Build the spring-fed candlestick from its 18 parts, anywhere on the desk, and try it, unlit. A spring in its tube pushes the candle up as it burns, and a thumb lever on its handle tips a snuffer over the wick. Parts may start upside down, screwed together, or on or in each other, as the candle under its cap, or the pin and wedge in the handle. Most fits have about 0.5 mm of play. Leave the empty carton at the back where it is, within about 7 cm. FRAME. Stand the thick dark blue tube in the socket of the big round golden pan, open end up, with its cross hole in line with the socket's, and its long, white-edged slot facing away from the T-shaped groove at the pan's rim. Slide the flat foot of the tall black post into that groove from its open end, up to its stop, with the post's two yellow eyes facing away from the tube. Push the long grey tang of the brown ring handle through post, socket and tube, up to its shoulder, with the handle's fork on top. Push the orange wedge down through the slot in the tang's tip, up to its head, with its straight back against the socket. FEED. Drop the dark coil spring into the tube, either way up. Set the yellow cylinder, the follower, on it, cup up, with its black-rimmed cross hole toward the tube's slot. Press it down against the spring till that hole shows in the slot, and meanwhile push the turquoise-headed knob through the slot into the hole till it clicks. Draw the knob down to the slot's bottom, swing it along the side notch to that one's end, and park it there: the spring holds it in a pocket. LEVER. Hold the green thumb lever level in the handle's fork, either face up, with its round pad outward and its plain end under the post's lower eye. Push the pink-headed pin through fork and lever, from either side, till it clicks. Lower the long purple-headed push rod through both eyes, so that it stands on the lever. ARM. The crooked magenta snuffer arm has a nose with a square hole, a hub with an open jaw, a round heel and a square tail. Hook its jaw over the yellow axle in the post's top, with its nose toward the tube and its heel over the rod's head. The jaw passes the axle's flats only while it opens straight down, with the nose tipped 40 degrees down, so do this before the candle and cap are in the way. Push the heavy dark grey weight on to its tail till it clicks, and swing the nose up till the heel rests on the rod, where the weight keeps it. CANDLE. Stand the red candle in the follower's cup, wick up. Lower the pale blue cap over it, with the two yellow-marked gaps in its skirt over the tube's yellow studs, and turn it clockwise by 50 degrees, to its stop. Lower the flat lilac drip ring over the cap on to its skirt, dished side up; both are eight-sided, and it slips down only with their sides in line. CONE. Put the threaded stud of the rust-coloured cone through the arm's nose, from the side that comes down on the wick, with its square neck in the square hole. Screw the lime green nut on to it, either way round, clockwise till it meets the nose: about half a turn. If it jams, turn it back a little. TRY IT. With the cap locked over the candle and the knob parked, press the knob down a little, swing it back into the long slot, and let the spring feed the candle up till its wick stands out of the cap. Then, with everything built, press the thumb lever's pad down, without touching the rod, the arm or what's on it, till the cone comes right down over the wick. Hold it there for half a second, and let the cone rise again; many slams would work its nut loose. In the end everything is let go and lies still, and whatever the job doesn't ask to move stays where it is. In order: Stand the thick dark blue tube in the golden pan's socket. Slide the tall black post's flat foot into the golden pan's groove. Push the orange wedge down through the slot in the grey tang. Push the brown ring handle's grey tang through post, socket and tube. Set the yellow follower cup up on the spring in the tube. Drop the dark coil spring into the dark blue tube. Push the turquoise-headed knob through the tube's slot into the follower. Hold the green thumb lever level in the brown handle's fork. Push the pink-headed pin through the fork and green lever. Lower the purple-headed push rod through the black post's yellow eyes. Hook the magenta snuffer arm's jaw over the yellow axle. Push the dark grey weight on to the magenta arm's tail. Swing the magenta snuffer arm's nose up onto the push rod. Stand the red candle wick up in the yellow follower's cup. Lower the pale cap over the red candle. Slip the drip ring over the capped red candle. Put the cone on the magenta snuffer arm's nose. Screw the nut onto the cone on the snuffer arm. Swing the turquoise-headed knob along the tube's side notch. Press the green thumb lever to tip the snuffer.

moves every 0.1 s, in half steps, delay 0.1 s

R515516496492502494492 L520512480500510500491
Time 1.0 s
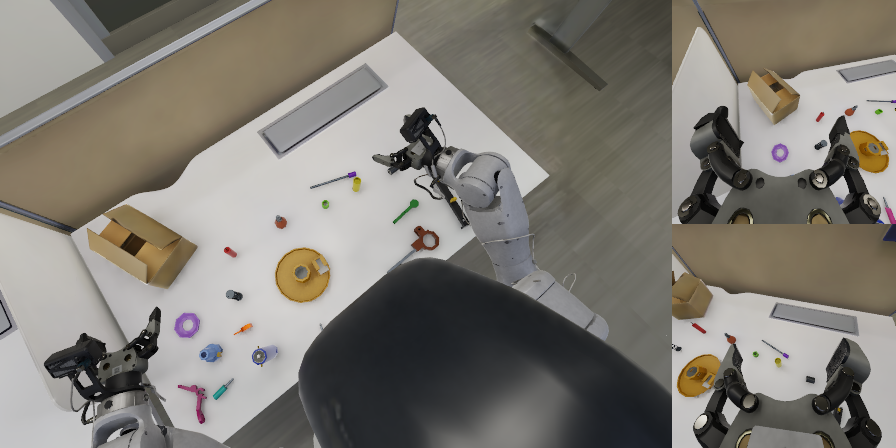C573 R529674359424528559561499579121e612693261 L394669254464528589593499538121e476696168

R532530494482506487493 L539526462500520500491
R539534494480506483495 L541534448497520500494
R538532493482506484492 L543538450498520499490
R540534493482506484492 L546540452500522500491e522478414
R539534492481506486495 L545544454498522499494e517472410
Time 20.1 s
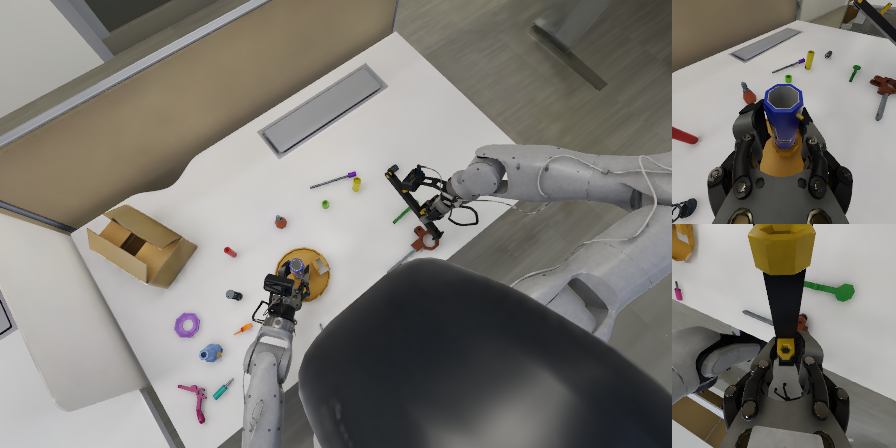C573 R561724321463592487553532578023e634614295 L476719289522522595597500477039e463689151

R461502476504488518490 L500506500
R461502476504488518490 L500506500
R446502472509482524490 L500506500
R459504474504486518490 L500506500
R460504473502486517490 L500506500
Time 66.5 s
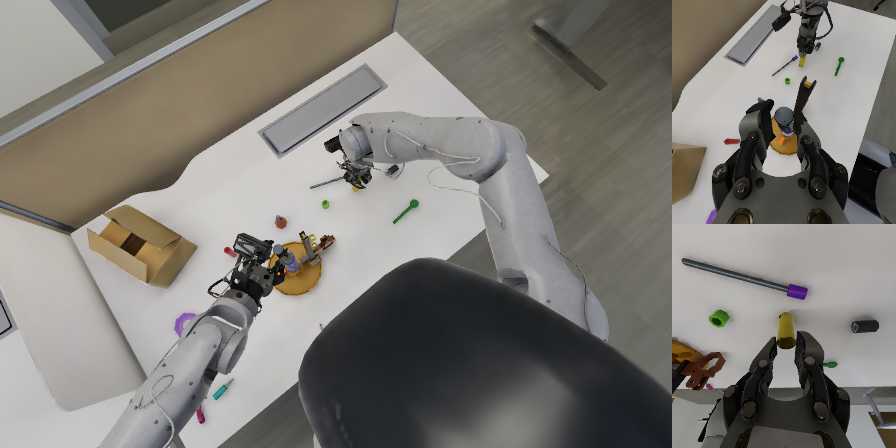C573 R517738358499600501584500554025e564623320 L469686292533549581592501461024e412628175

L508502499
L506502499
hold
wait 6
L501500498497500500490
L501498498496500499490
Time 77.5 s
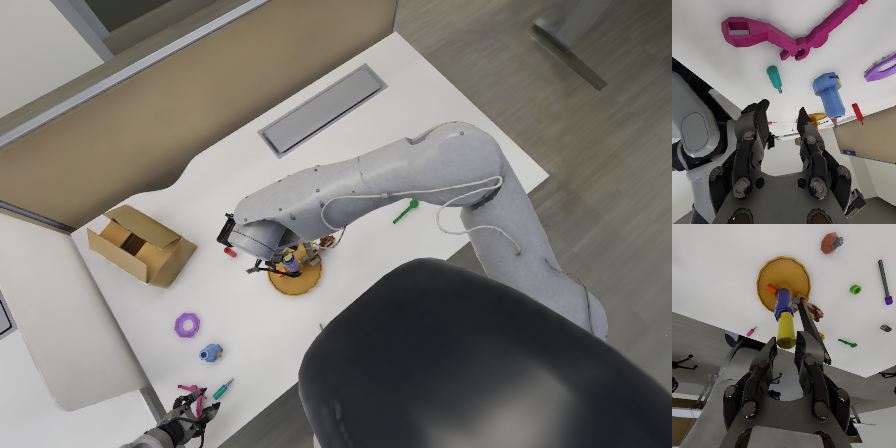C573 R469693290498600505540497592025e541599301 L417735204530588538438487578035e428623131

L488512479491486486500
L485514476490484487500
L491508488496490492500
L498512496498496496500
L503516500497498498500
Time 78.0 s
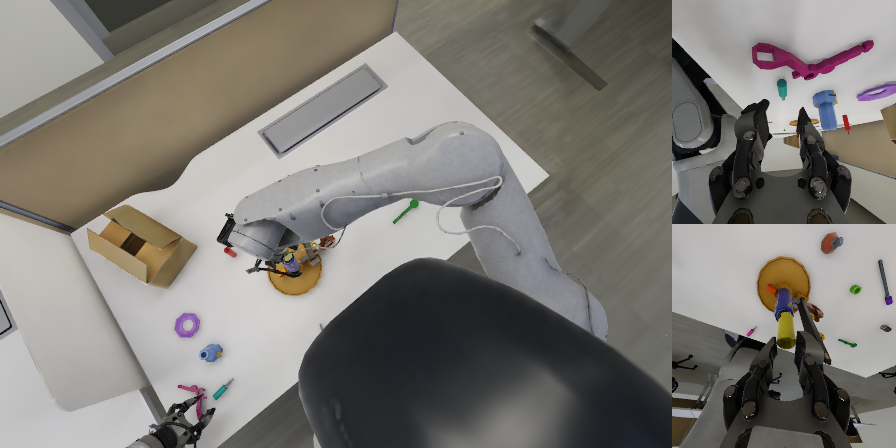C573 R469693290498600505540497592025e541599301 L415738200534587537430497571035e427624133

L503516500497498498500
L503516500498496496500
L502516501
L503516500497498498500
L502510501
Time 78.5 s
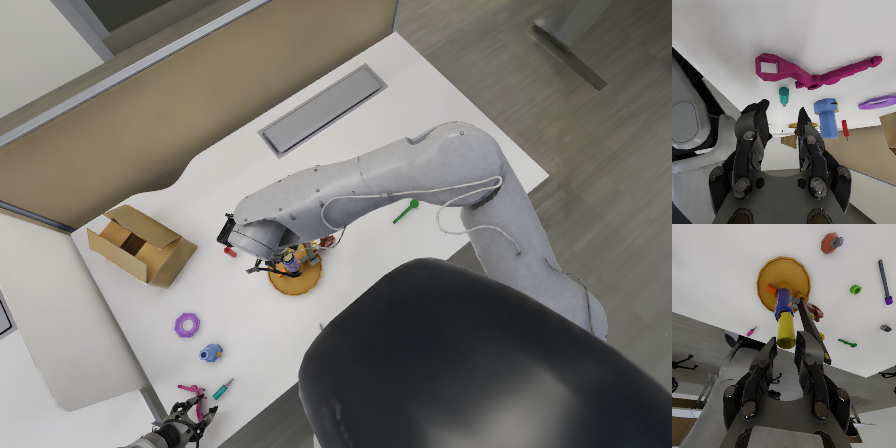C573 R469693290498600505540497592025e541599301 L415741200535587536428500570035e425626135

L502504501
hold
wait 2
R498500499497500498490
R497500498492500494490
R498506499494500495490
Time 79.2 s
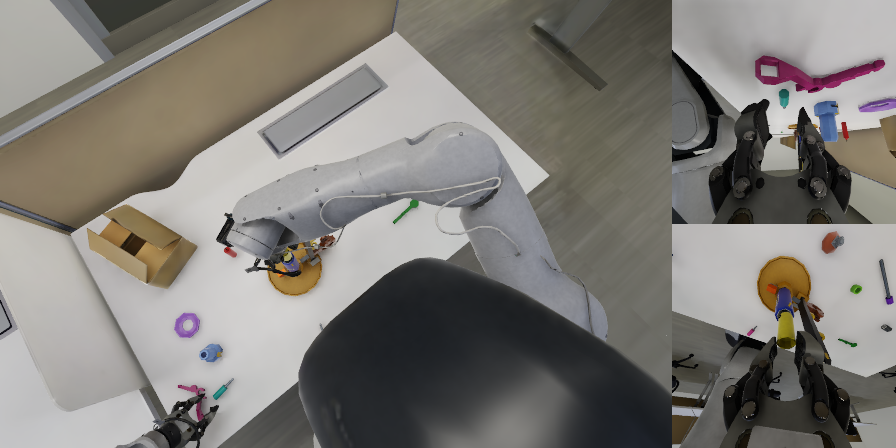C573 R468693290499600502539498592025e540599301 L415742200535587536428500569035e425627136

R500514500
R501516498
R503516500
R503516500
R503516500
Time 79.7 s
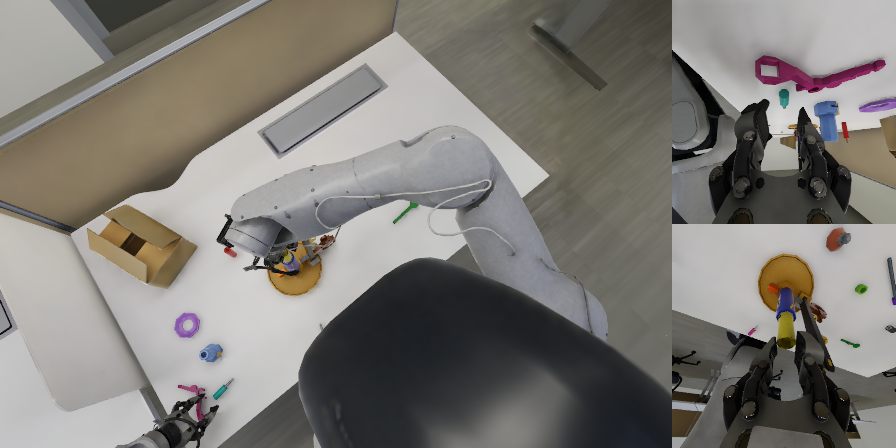C573 R468696290500600501540499592025e539601301 L415742200535587536428500569035e425627136

R503516500
R503518500
R502518501
R503516500
R502516501
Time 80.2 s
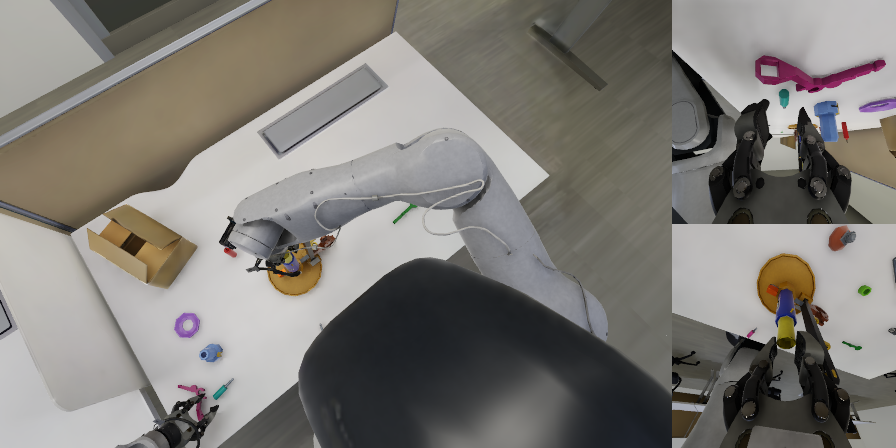C573 R468700290500600501540499592025e538603302 L415742200535587536428500569035e425627136

R502516501
R503516500
R501516498
R503516500
R502516501
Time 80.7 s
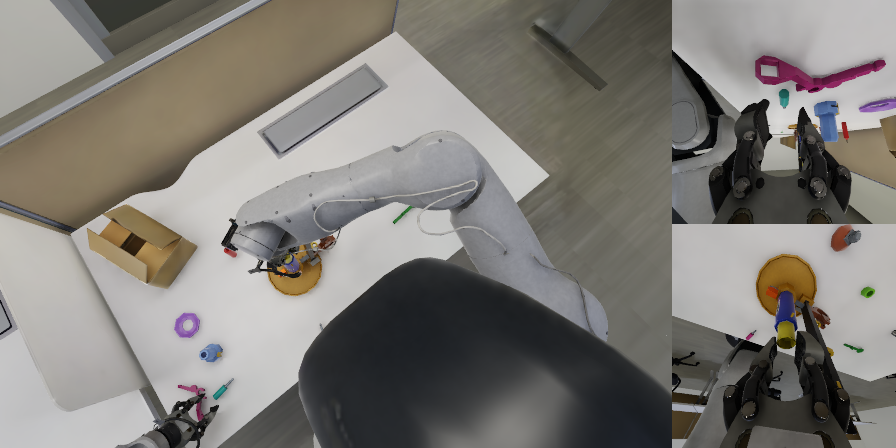C573 R468704290500600501540499592025e538606302 L415742200535587536428500569035e425627136

R502516501
R500518500
R501518498
R503516500e500518507
R503510500e502514507
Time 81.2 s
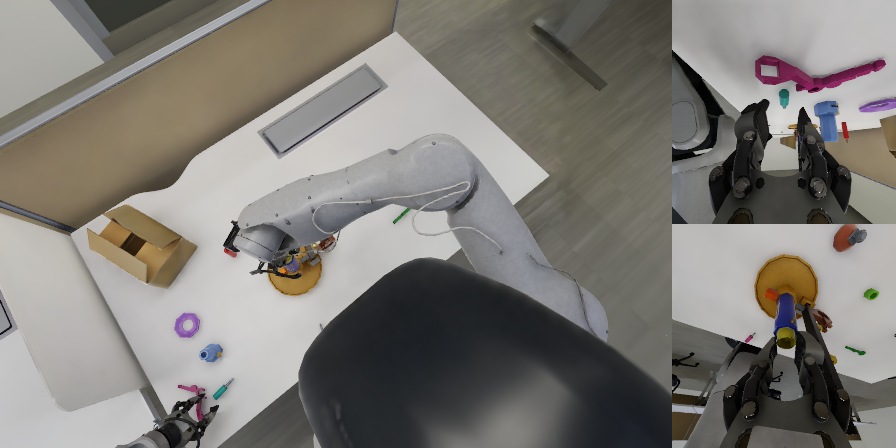C573 R468708290500600502539498592025e537608302 L415742200535587536428500569035e425627136

R501504498
hold
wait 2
L505514504
L508524506
L508526506
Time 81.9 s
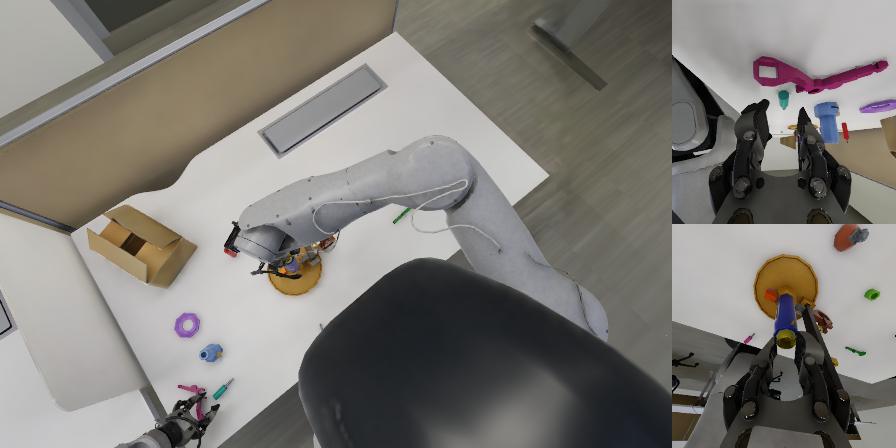C573 R468708290500600501540499592025e537609303 L416744201535587536428500570035e424628137

L506520505
L505516504
L503514502501500498500
L503514502
L503512502
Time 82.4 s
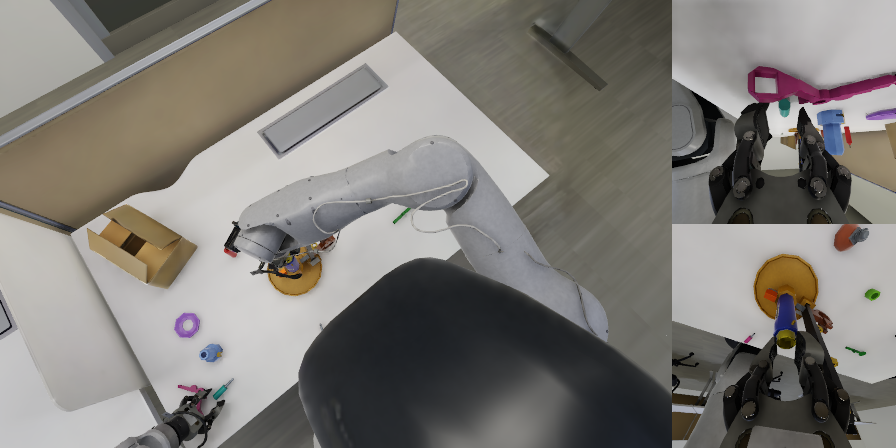C573 R468708290500600501540499592025e537609303 L418748202536586536428501570035e423630139

L503510502
L500510503
L500506500500500500465
L498502499500500500465
L498502499500500500478
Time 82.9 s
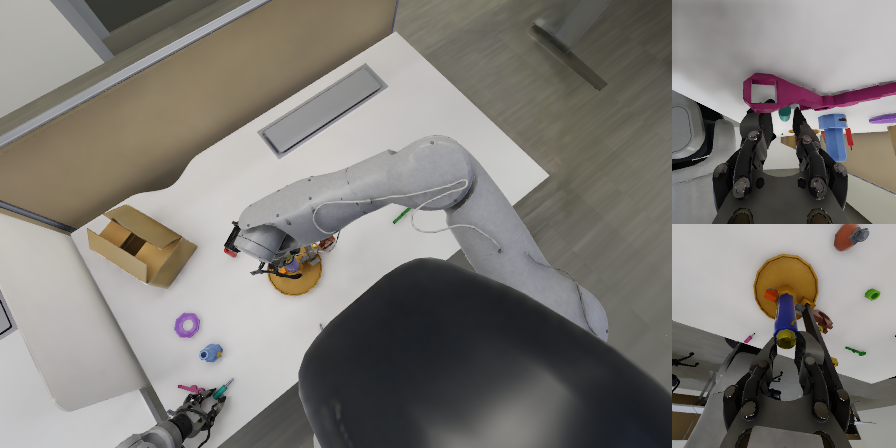C573 R468708290500600501540499592025e537609303 L418750203536586536428501570015e422631140

L498502499500500500486
L498502499499500502486
L500500497499500502486
hold
hold
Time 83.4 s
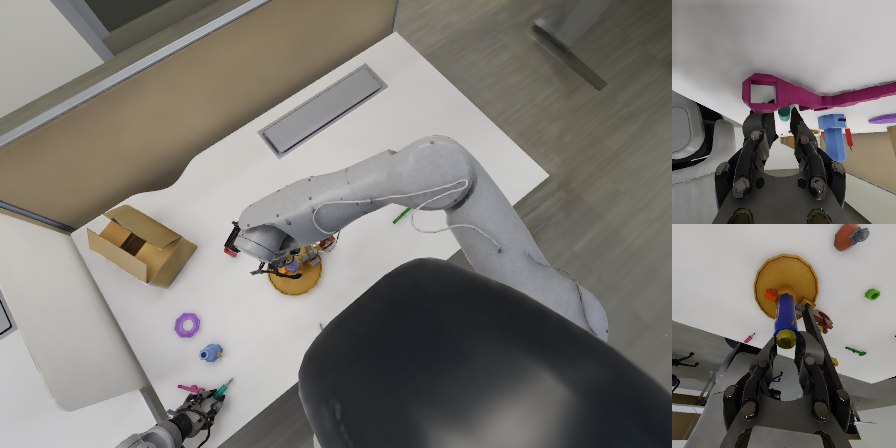C573 R468708290500600501540499592025e537609303 L418750203536586536428501570015e423630140

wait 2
L502466507
L508432516
L515420549504504501490
L527428570504506501490
L531444578504506501490
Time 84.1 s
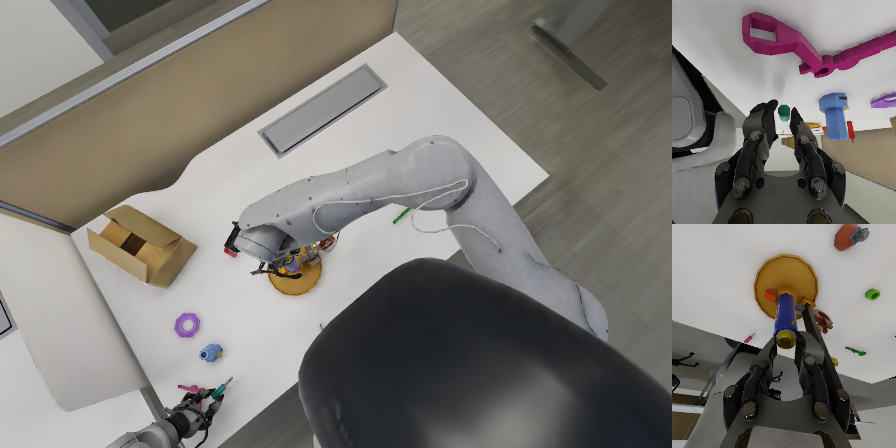C573 R468708290500600501540499592025e537609303 L422737209536587534430502571015e424627137

L529458572504506501490
L528464569503506500490
L530466570503506500490
L529470572503506500490
L530472573503506500490
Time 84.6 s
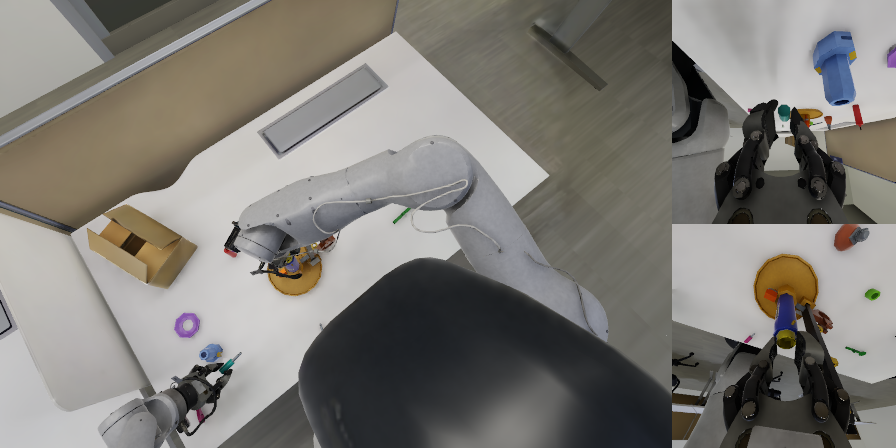C573 R468708290500600501540499592025e537609303 L429729225537587533433501574015e422628141

L518480546
L519482547
L521482558501502498490
L531476576503506500490
L527478573503506500490
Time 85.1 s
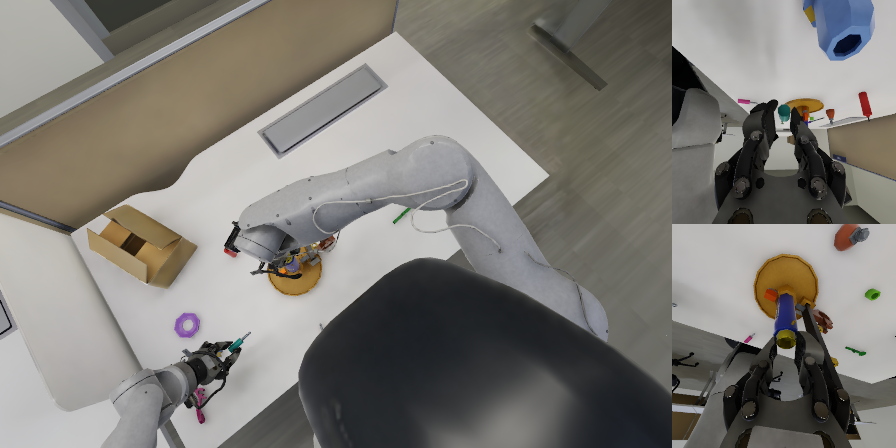C573 R468708290500600501540499592025e537609303 L435725238538587532435501576015e418631149

L526480575
L525482574502504501490
L526482575
L525484576503504500490
L523486575503506500490e491524561
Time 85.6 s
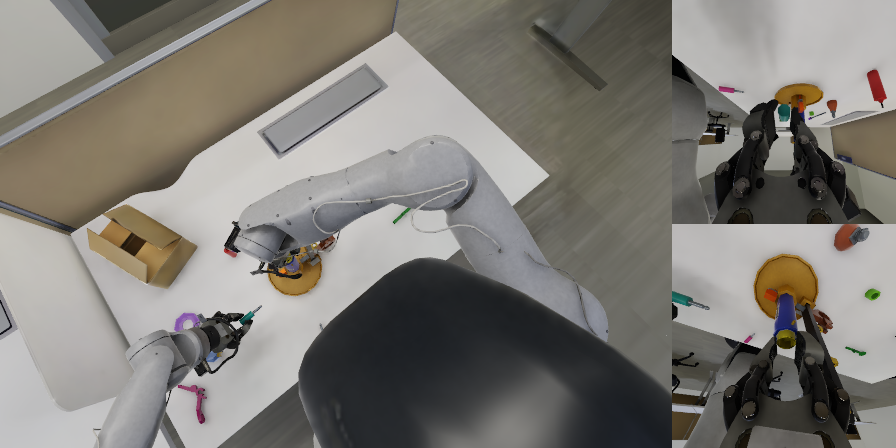C573 R468708290500600501540499592025e537609303 L441722256539587531438501578015e414635162

L515490546e497516538
L521492546
L520496553
L523492560501504498490
L515492546
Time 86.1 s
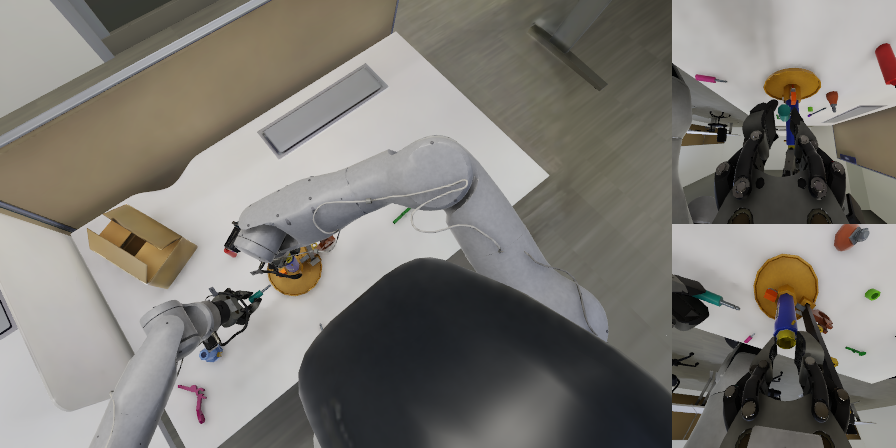C573 R468708290500600501540499592025e537609303 L446721268540587530440501580015e413638174

L515494536
L516494529
L515494524
L512494521
L511496518
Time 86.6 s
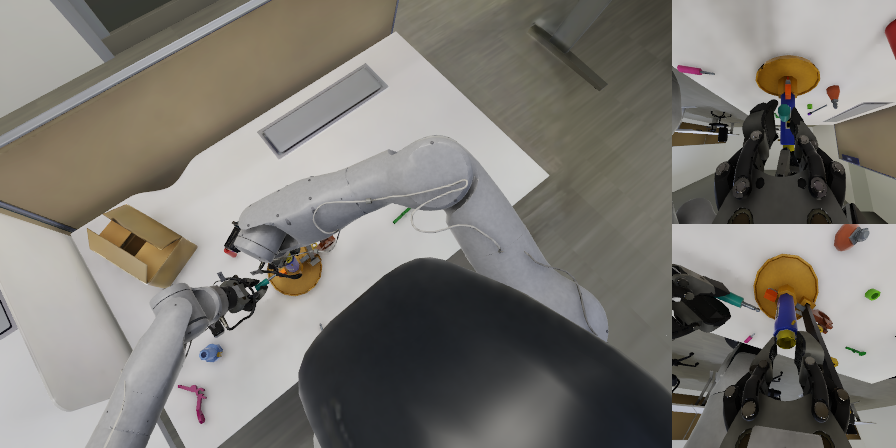C573 R468708290500600501540499592025e537609303 L450720274540587529440501580015e414640181

L510496517
L510496517
L508494519
L506494515
L503496510
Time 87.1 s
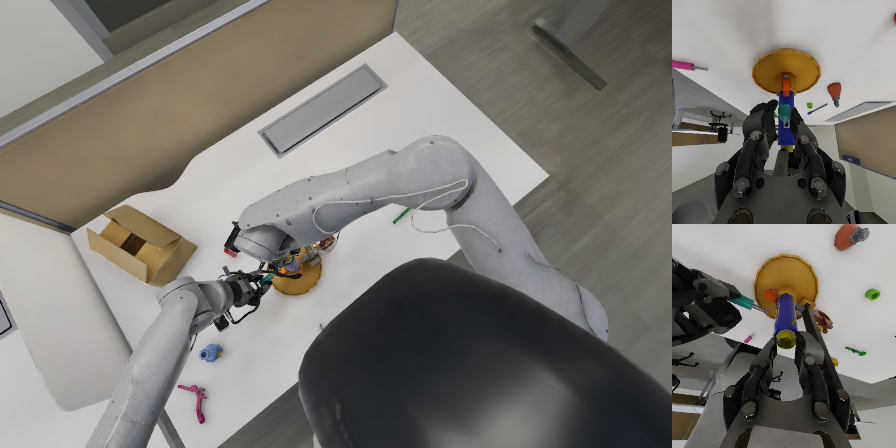C573 R468708290500600501540499592025e537609303 L452720277541587529440501580015e414640183

L501496506
L501496506
L501496506
L501496506
L500496503
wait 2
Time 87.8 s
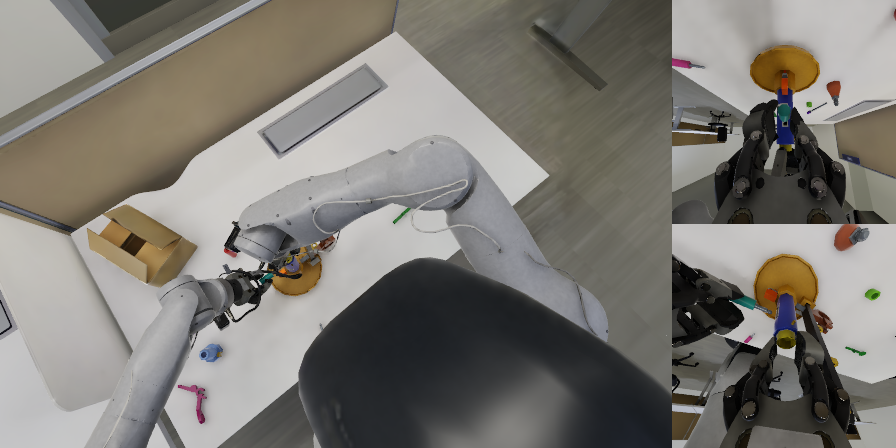C573 R468708290500600501540499592025e537609303 L452720278541586530440500580015e414640184

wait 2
L502498501500502500490
L503498502500504500490
L508498506
L508500509
L510500510
L510500510
L510500510
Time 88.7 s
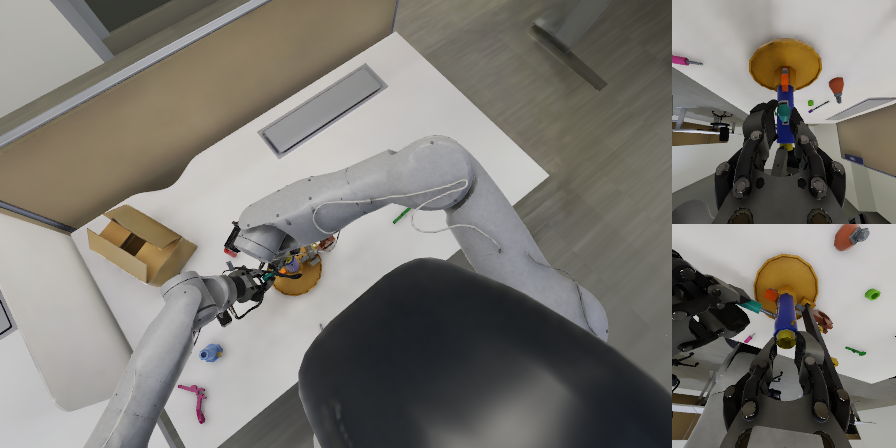C573 R468708290500600501540499592025e537609303 L454719280541586529441500581015e414640186

L511500508
L511502508
L513500510
L513500510
L513500510
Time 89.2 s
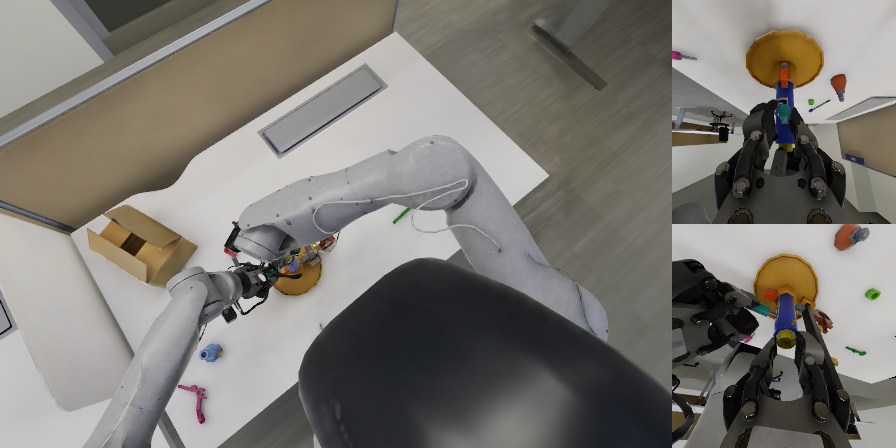C573 R468708290500600501540499592025e537609303 L457719282541586529441500581015e415641189

L513500510
L513500510
L511500508
L506500505
L505500504
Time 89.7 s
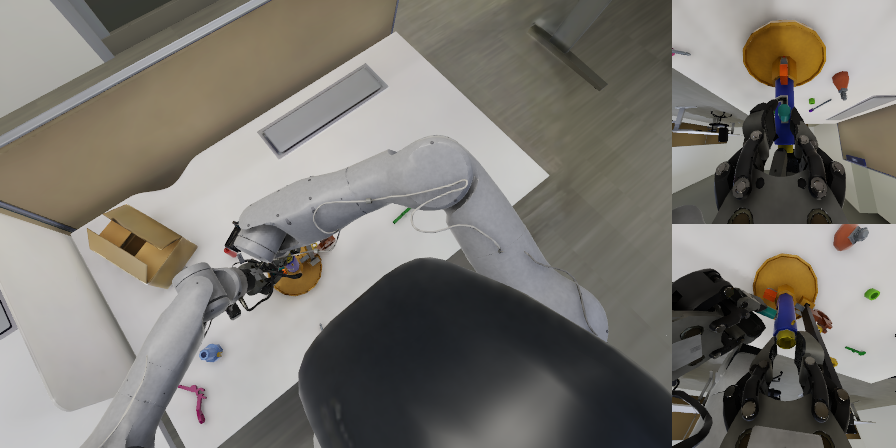C573 R469708290500600501540499592025e537609303 L459720284540587529441500581015e415641191

L505500504
L505498504
L506498502
L506498502
L505498504
L505498504
L502500501
L498500499
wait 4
R502500501500500500514
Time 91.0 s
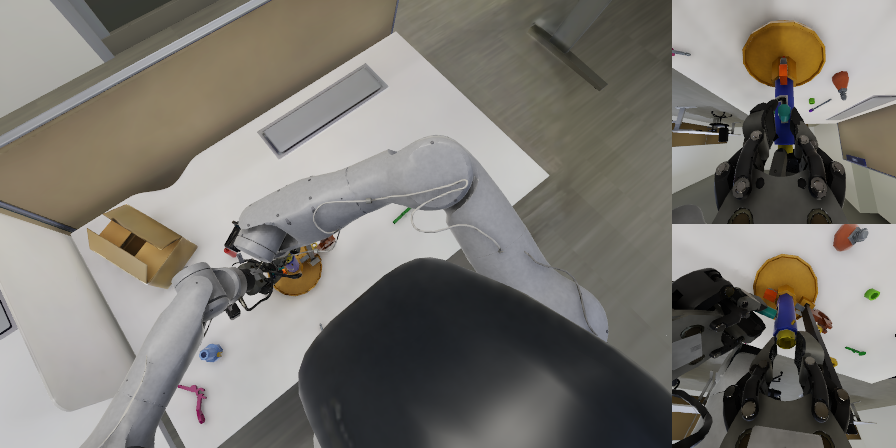C573 R468708290500600501540499592025e537609303 L459719284541587529441500581015e415641191

R502500501500500500514
R502502501501500498511
R502502504
hold
R502500504
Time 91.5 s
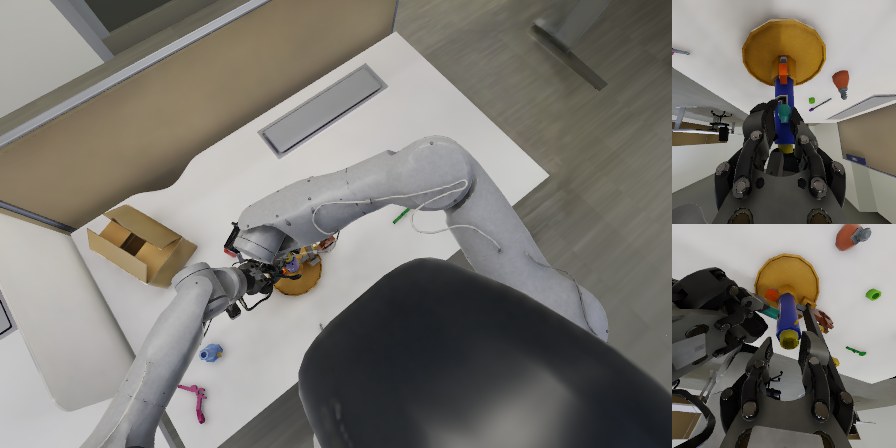C573 R468708290501600501539499592037e537608303 L459719284541586529441500581015e415641191

hold
R498466506502502501500
R494434508500504503500
R479440524500514507500
R470466540500524510500
R463492555502532511500
R461506558500536513500
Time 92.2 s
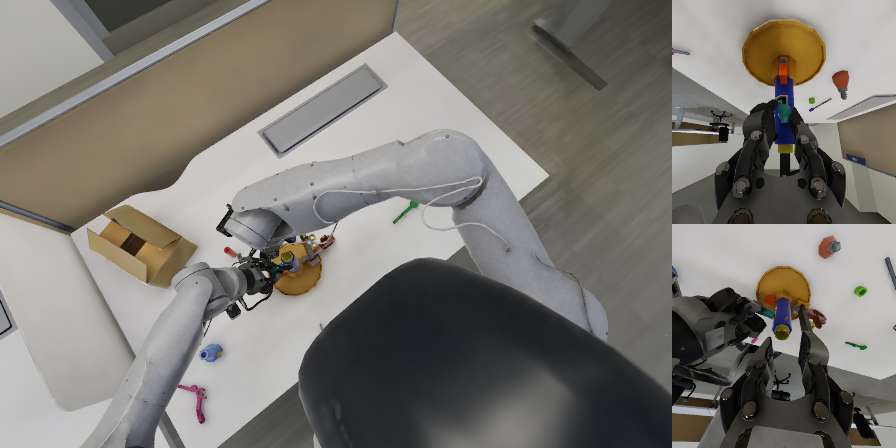C573 R463698297495600503553500585037e539606304 L459719284541586529441500581015e415641191

R478510536498522509500e502528511
R480510537497524508500
R473512550497532510500
R470516563496538512500
R474518558495538514500
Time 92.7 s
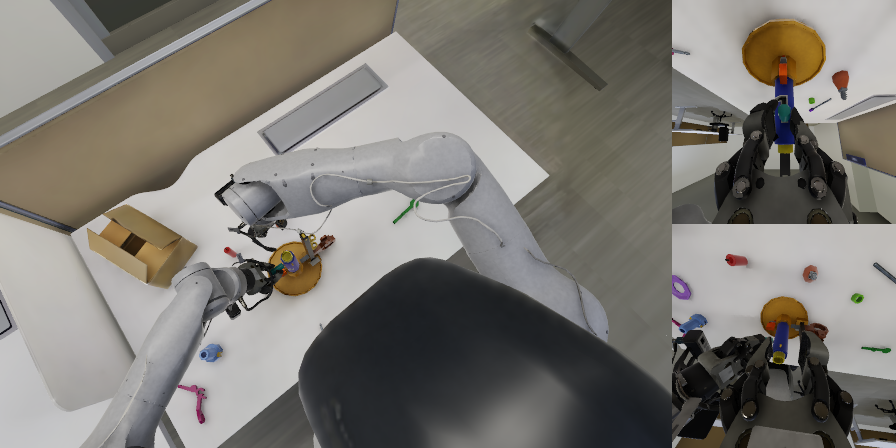C573 R456701310487599504574507567037e539614306 L459719284541586529441500581015e415641191

R478518559495538514500
R481518558492538514500
R483518560492538514500
R485520559492538514500
R488520556492538514500
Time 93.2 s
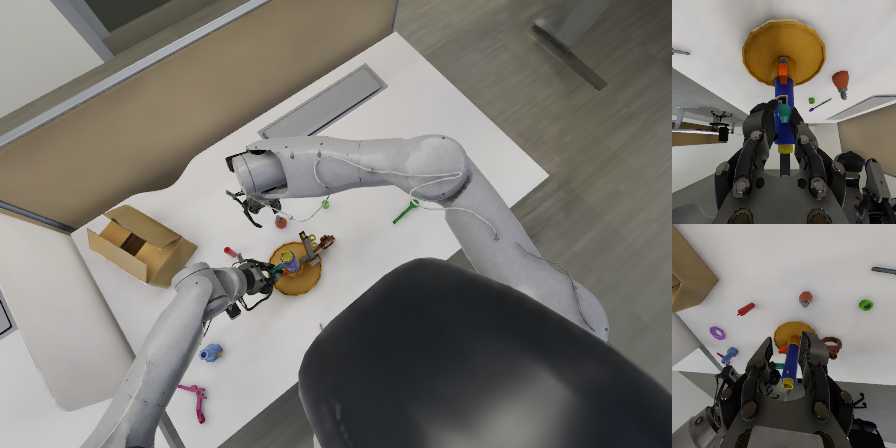C573 R451705325476597506590520539037e541623310 L459719284541586529441500581015e415641191

R492522557492538514500e510526507
R496522555491538516500e511524508
R501520561492536514500
R504522558489536514500
R508522556489536514500
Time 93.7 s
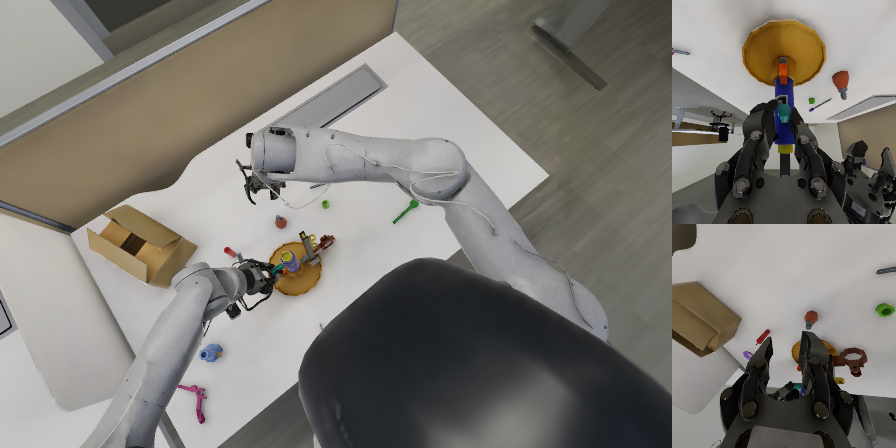C573 R449710340465593508594534506037e545631312 L459719284541586529441500581015e415641191

R515524554488536516505
R520526553487536518505
R530528553485536516500e538522516
R537528550484536515500e541516516
R551526551485532514500
